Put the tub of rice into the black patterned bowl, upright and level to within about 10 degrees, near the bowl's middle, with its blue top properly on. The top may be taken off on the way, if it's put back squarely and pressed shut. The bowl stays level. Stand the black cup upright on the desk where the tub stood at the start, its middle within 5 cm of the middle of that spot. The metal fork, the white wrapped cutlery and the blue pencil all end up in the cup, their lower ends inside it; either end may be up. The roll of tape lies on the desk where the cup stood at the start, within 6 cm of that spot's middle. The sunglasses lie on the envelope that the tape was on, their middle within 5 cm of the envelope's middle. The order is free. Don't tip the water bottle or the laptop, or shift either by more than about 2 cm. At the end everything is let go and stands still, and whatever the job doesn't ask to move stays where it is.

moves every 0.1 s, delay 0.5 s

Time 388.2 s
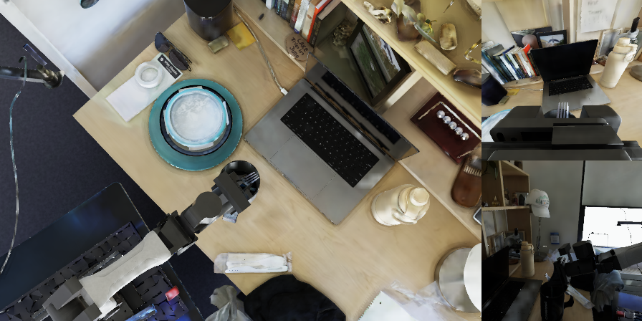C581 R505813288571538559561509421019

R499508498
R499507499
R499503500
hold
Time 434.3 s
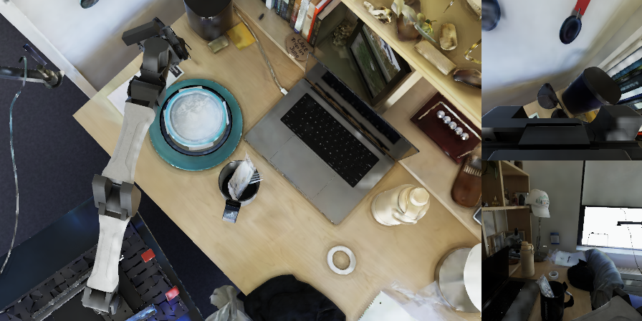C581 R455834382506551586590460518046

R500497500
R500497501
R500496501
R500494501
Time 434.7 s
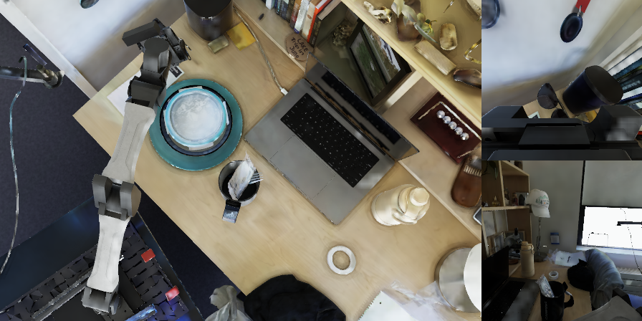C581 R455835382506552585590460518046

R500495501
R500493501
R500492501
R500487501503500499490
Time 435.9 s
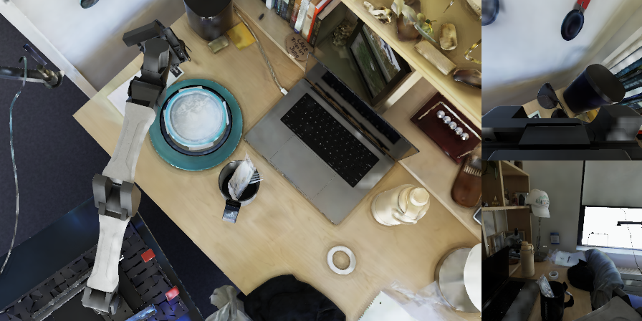C581 R455836382507553585590460518045

R480472486506523499490
R482473484507526499490
R485475481507529499490
R486476480507530500490
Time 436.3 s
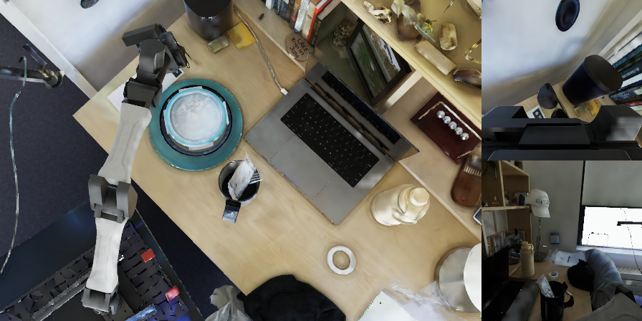C581 R454837377515558580592462510045

R486477479506530500490
R485480476505530500490
R484483472503530500490
R485484472503529500490
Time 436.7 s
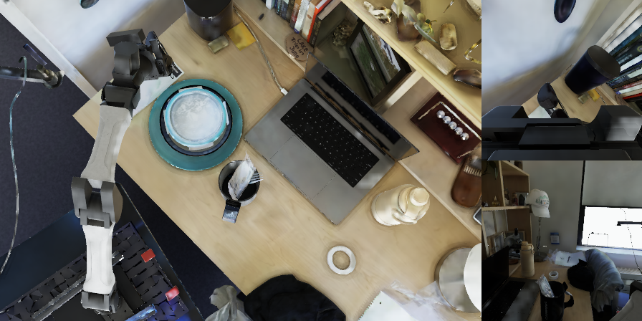C581 R446838371531560574592461494045

R486485474503528500490
R488494477503525500490
R490508478501523500490
R493526479497518500490
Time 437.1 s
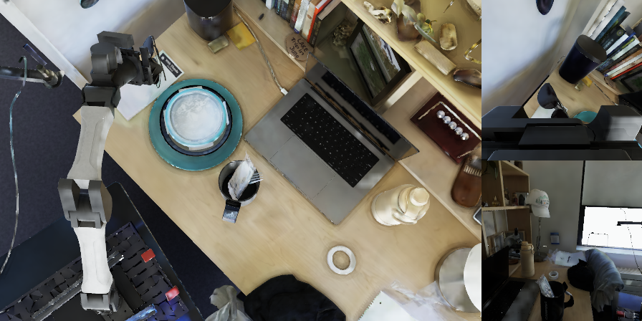C581 R440838366550559564586460470045

R494535482496514500490
R496538487496510500490
R497536492498506499490
R497535495499504499490
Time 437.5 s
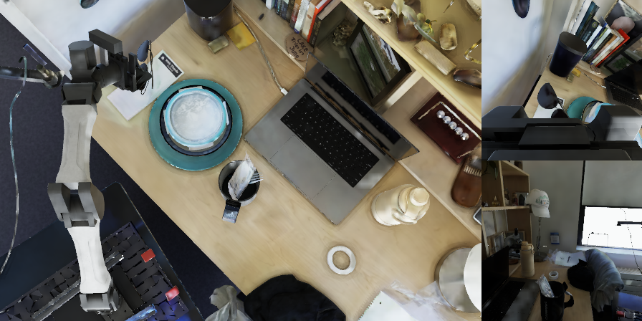C581 R435832361564556553577462448045

R497535497
R496527502
R496520505504501499490
R496516506504500499490
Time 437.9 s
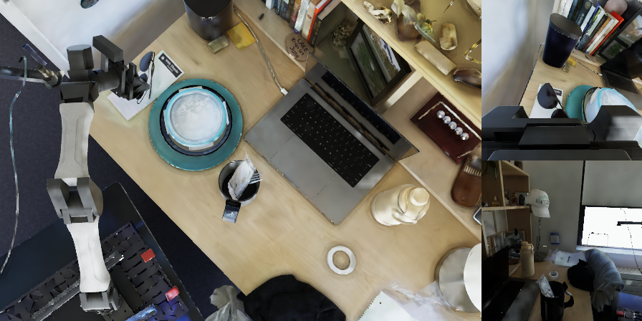C581 R434840356569558543570461440045

R496515505503500499490
R496511504
R494511503
R493511503501499501518
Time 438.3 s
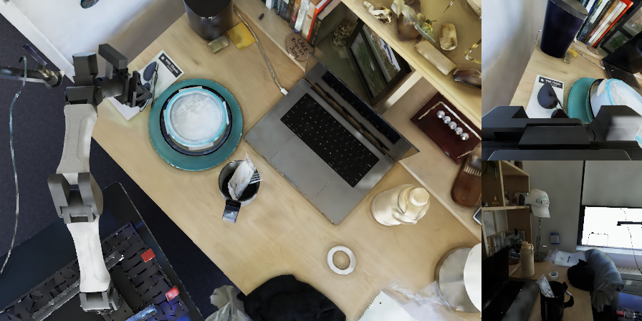C581 R434850354570559539568459440045

R493511503501499501518
R493511503500499502518
R493511502
R493510501
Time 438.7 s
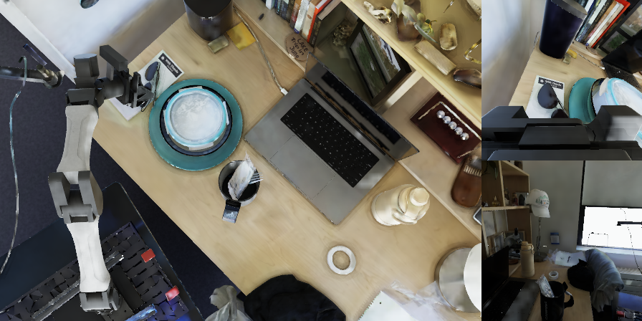C581 R435852355572556540567459438045

R494505501
R497501501
hold
R501498500
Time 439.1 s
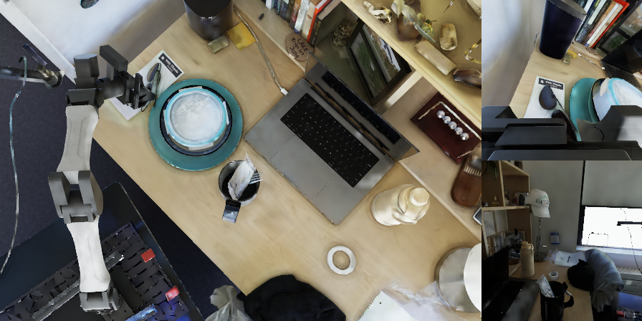C581 R435853355572556541567459438064

R502498500
R502498500
R502498500
R502498500
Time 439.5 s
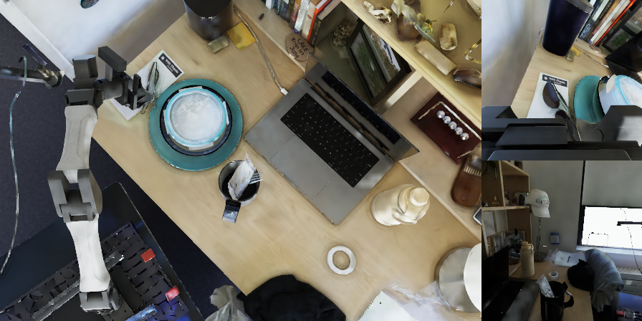C581 R433855355571558541568460439064

R502498500
R502498500
R501498500
R501498500
R501498500
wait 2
R500492500
R500486499
R500469498
R500454496
R499441491501499500500
R499433486502498501500
R500436478501496503500
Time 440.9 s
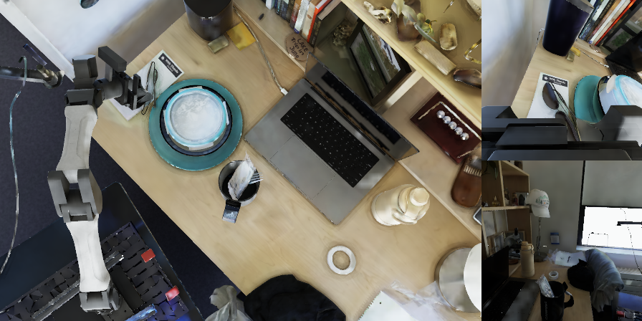C581 R433855355571558541568460439064

R500439474502494504500
R499452470501491505500
R499466468500490506500
R501477470501488507500
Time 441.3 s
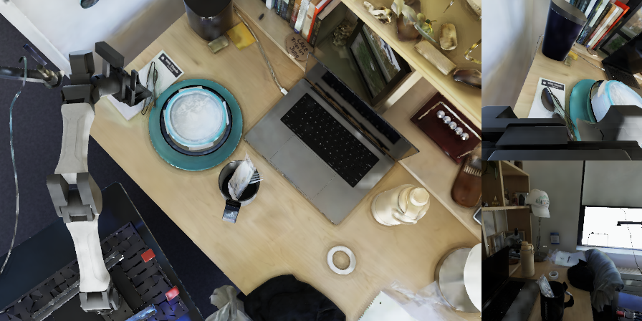C581 R433846355571558541568460439064

R501480471503488508500
R501478468504486509504
R499472468506484510500
R498467465508482511506
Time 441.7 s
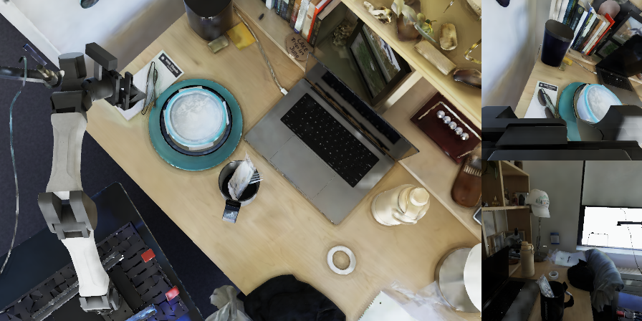C581 R431830347566560546573464442064

R497464461508481512500
R496465458508479512500
R495467456507478512500
R494473459506479511500
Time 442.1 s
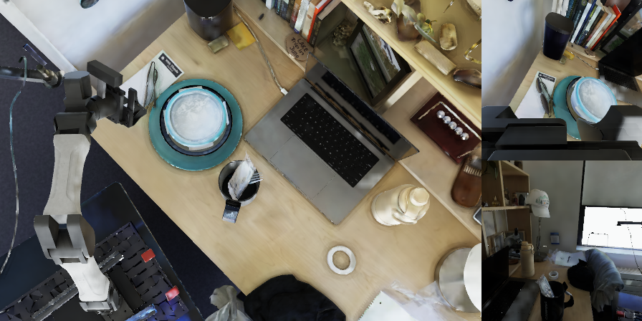C581 R432827335556567550581470450065

R492479462504480510500
R491488470501483508505
R490497474499486506505
R491503482497490504500
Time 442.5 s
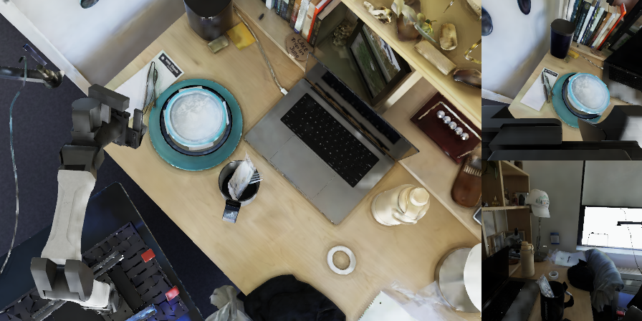C581 R433817321538569561591484461069

R492507486497493502500
R495505490497496501500
R497504491498497500500
R499503491
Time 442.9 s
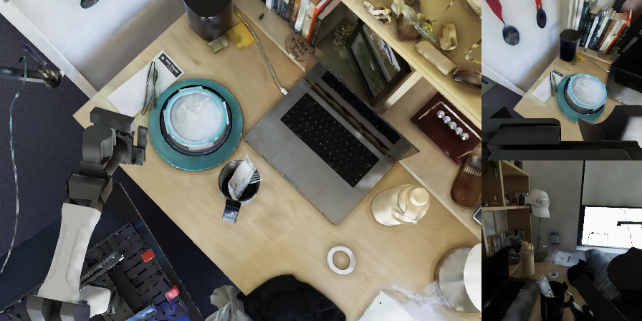C581 R434807312522567571596496474072

R500503491
R500502492
R500500495
R500499498
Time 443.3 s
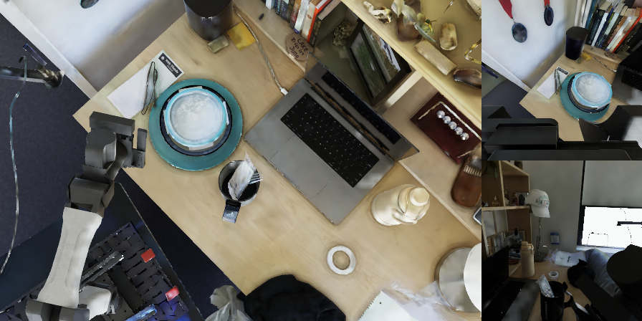C581 R432808310516568571598499479073

hold
hold
hold
hold
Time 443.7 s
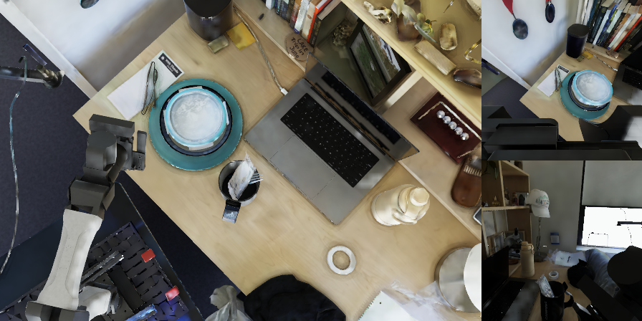C581 R432809308515569570598499481073

hold
R501503506
R501506511499501500500
R502515527498502499500
R504523543497503499500
R507529560498505498500
R506528570500505497500
R505523574502506497495
R506519575503507497495
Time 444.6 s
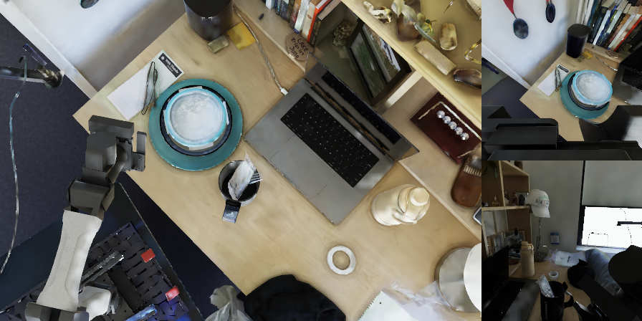C581 R432809308515570570598498481073

R506517570503507497494
R505518564502507497500
R504518555501506497500
R502520548499506498500
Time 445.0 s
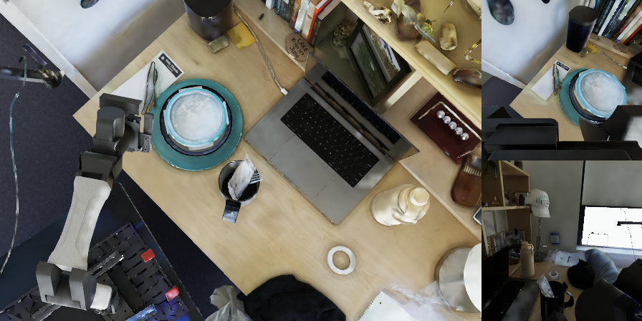C581 R433822322516576563598496480073

R501522539498505498500
R500524535497505499500
R499528528496504499500
R499532526496504499500
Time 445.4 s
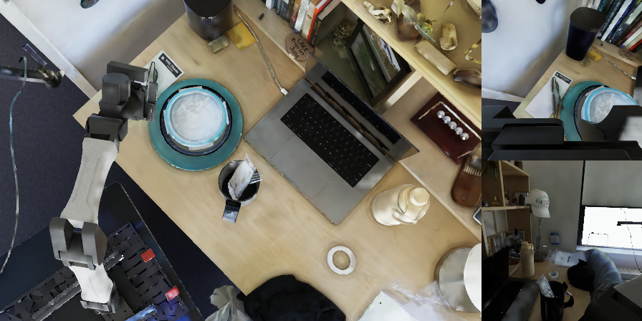C581 R436829343521575562597493476067

R499541519496503500500
R499547515497503500500
R498546510497502500500
R498540510
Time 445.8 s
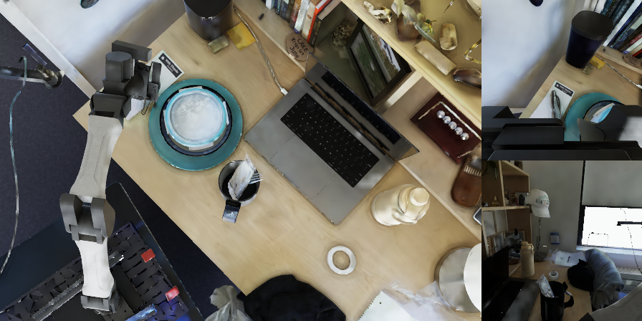C581 R437834356525575562596491473067

R498535509
R498533508
R498530509502502499500
R498528509502502499500
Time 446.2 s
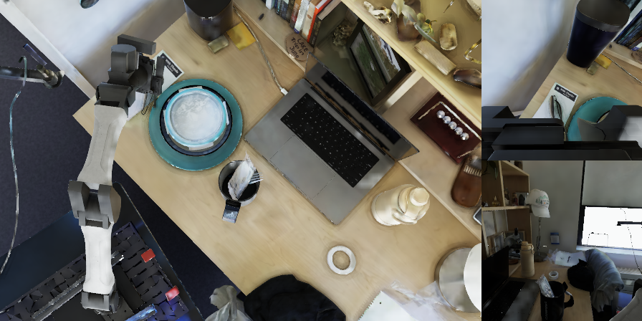C581 R438843361526577559595490472067

R498523509502502499500
R498519508
R498517507
R497517506
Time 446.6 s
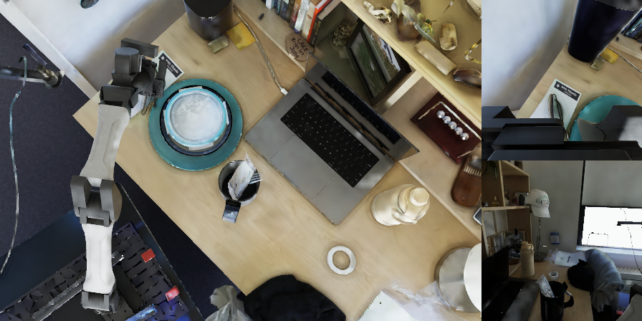C581 R438851361525578557595490472067

R497517505
R497517504
R496516503
R496510502
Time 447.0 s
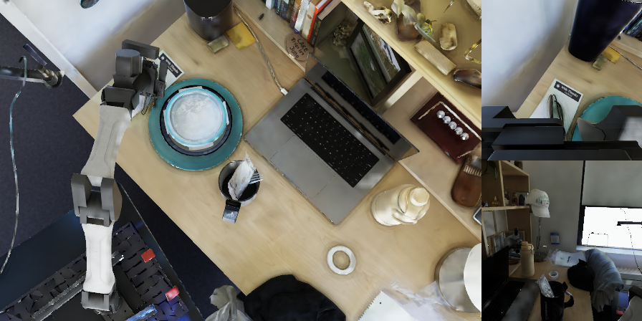C581 R439853362526577559595490472067

R497503502
R499497502
R501495502
R502496501
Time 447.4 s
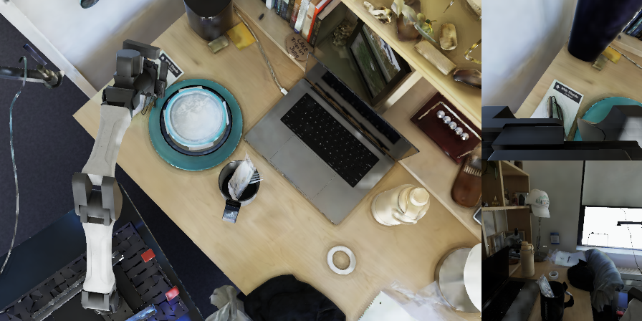C581 R439855363527576559595489471067

R501496500
R501496500
R501496500
R501497500
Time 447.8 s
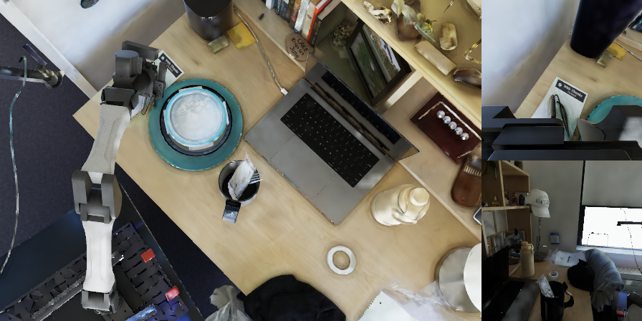C581 R437858363527577558595489470067

R501497500
R501497500
R501497500
R501497500501500500460
R501497500500500500460
R501497500500500500460
R500497500500500500467
R500497500500500500468
R500497500500500500468
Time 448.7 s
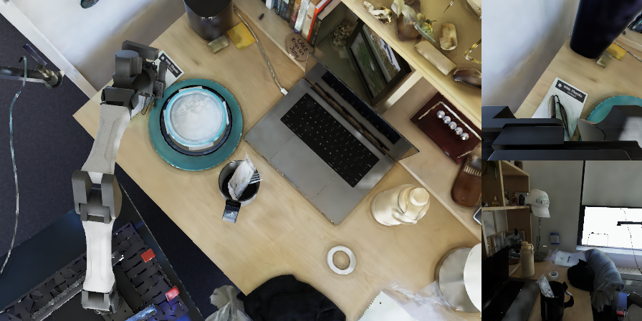C581 R437858363527577558595489470060

R500497500500500500468
R500493500
R500489500
R500485501
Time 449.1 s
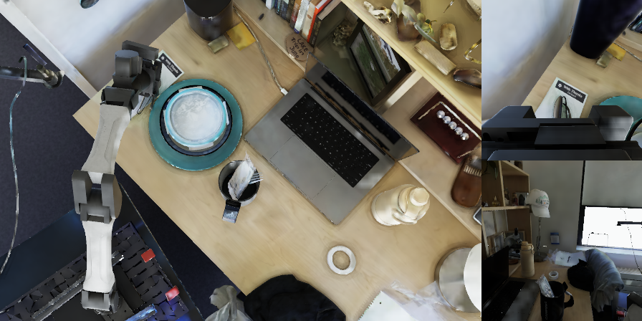C581 R437858363527577558595489470033

R500483502
R500486501
R500491500
R500495499
R500496499
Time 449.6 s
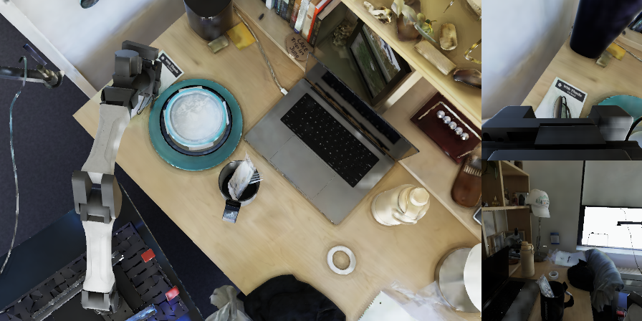C581 R437857363527577557595489470033

R500495500
R500495501
R500495501
R500495501
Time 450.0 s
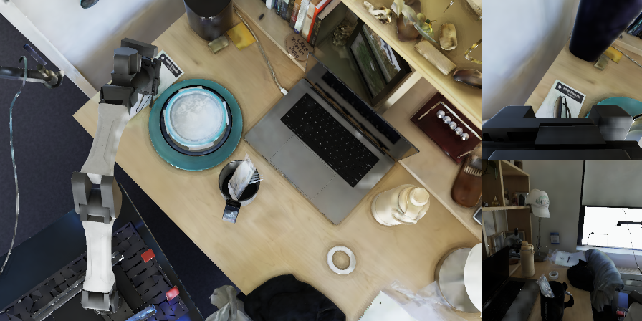C581 R437855363527577558595489470033

R500495501
R500495501
R500495502
R501495502
R501495501
R500496501
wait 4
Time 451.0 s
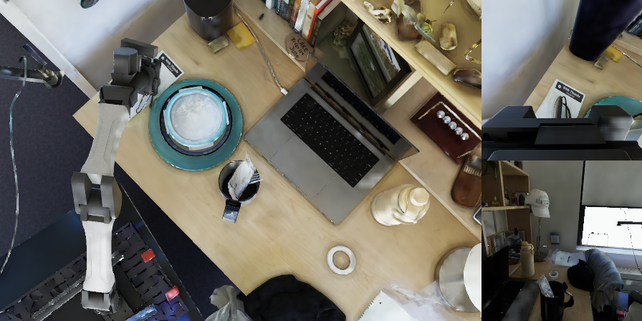C581 R437854363527577558595489470032

R499500501500501500490
R498501502500502500490
R496501504500505500490
R494503506500508500490
R491510507499509501490
R488524505496509501490
R488541499492508501490
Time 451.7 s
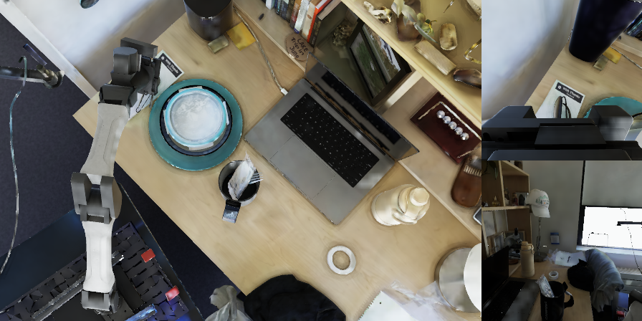C581 R437853363527577558595489470032

R491552493489507502490
R494555489488505501490
R497550490490504501490
R498544493492503500490
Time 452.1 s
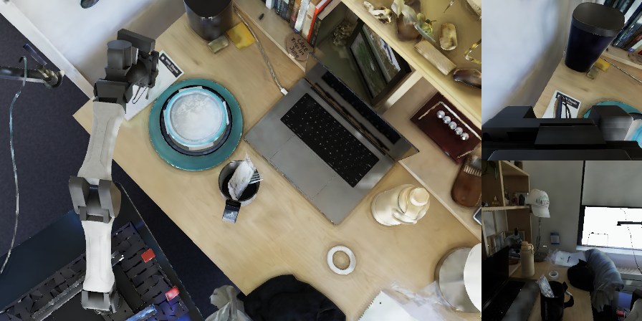C581 R437842368532571563592491463032

R497542495493501500490
R497542495493501500490
R496542495493500501490
R496541495493500501532
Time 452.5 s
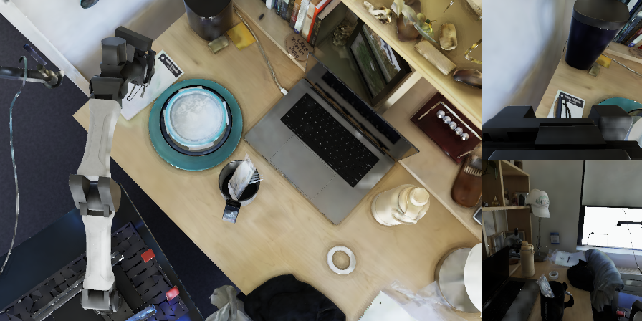C581 R435846369535573559590491458032

R496540496494500501532
R496539496494500501530
R496536496494500501510
R497527497495500500500
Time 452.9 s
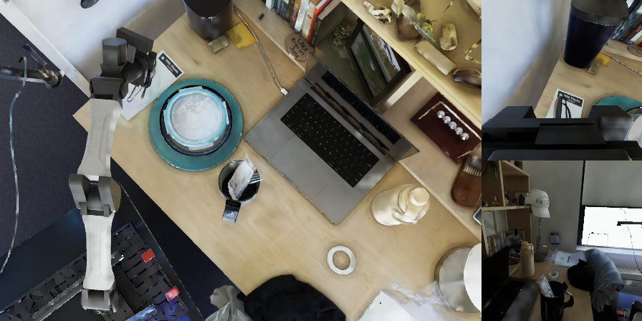C581 R435847368536573558590491457032

R497513498
R499498500
R500494501
R500495501
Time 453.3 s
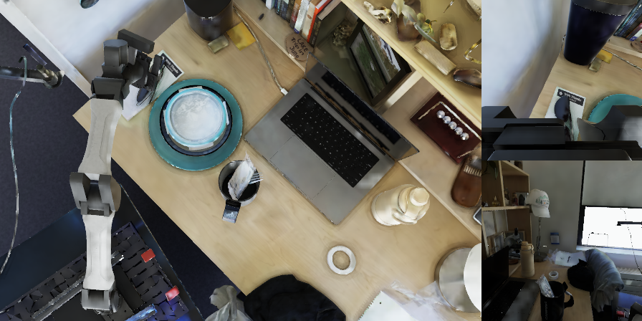C581 R435852367535575556590490457065

R499495501
R500495501
R500495501
R500495501
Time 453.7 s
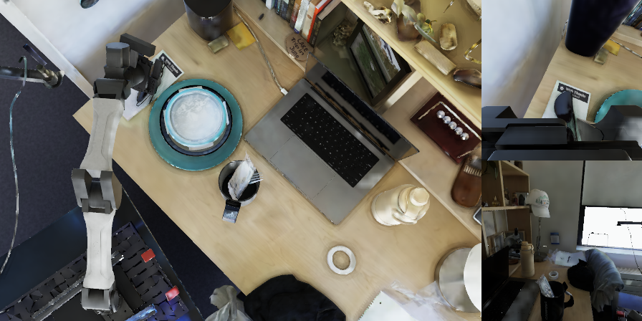C581 R435859367536577553590488457064

R500495501
R500495500
R500496500
R500497500
R500497500
R500497500
R500498500
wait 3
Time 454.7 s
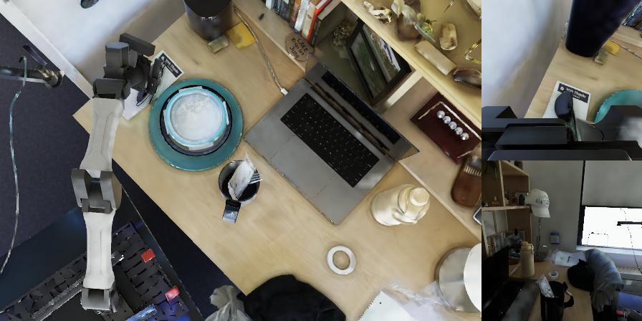C581 R435858367536577553590488457064

R500494500
R500490499
R500480498
R500471499502500500500
R500464499504500500500
R500463498504500500500
R500460494504500500500
R499457493504500500500
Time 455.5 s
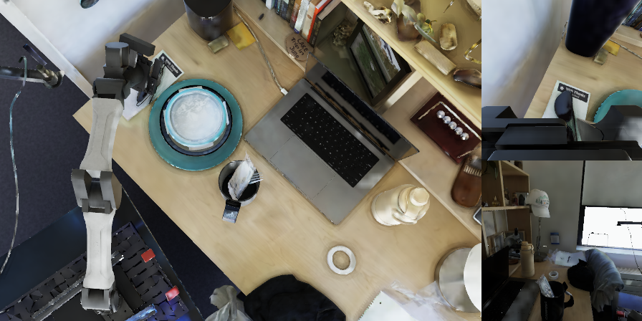C581 R434858366536577553590488457064

R499456489502499500500
R500458486
R500463479498497501500
R500464475497496501500
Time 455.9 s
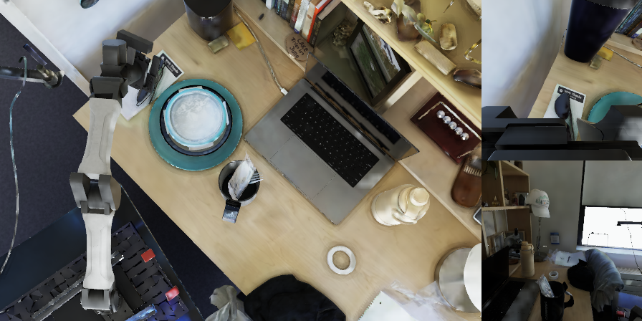C581 R435850366536576555590489457064

R500469474498496501500
R502476475499496501500
R502484475500495501500
R503487480502495501500
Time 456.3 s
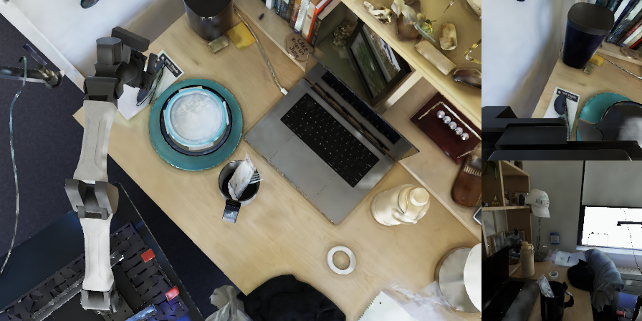C581 R434839364536574557590490457064

R504485480504495500500
R506480480506495500500
R507476476508494500505
R507472473509493500505
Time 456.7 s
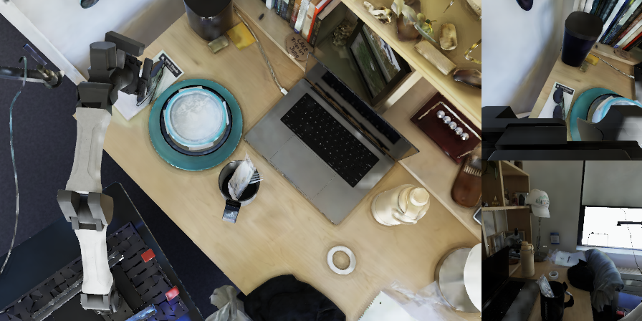C581 R433829356533576556591490460064

R507469468509492500505
R506468464509491501500
R506468459509490501500
R505469455509490501500
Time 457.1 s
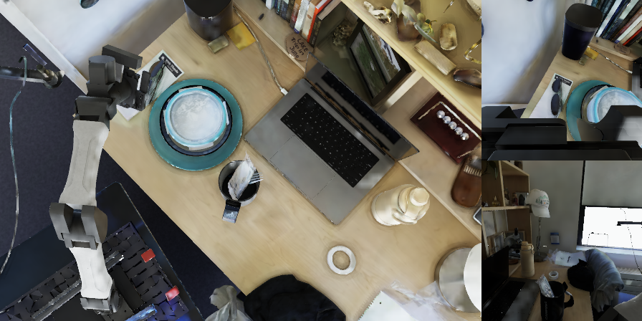C581 R432828346529578556593491464064

R504472460507490500505
R502476466506491500505
R501485478504492500500
R501495483502493500500
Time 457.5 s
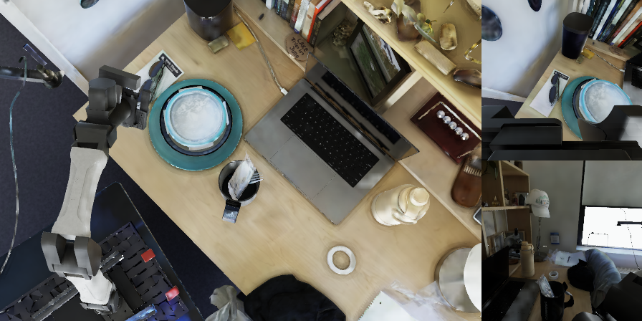C581 R433820332524575561595494469069

R502502491500495500500
R502505495499497500500
R503504498
R503504498
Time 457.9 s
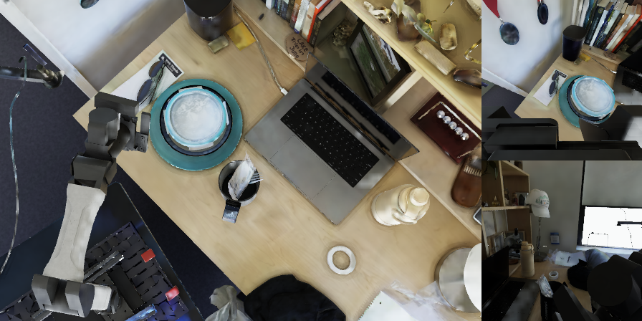C581 R434809318520570569597497475073

R503503498
R503504498
R503502499
R502501500
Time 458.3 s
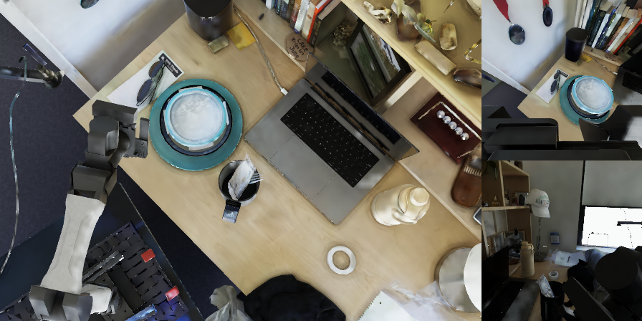C581 R433808316517569570598498479073

R501498501
R501498501
R501498501
hold
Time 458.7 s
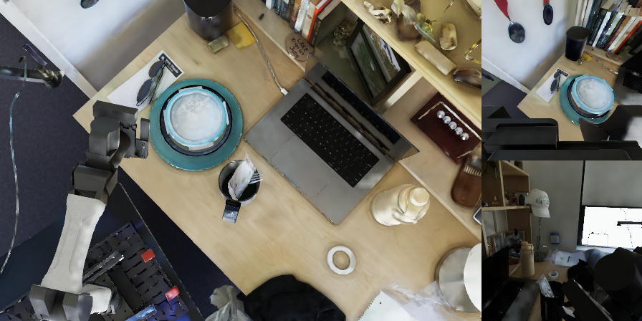C581 R434809315516570570598498479073

hold
hold
hold
hold
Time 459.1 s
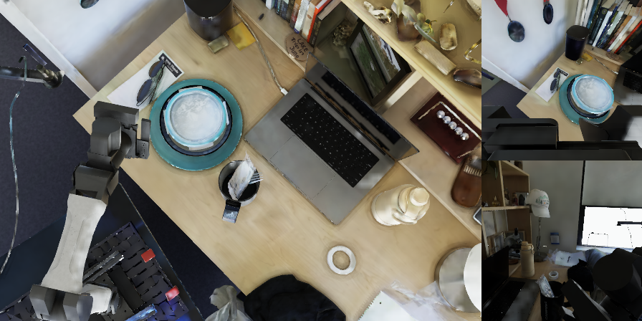C581 R434809315516570570598498480073

hold
hold
hold
hold
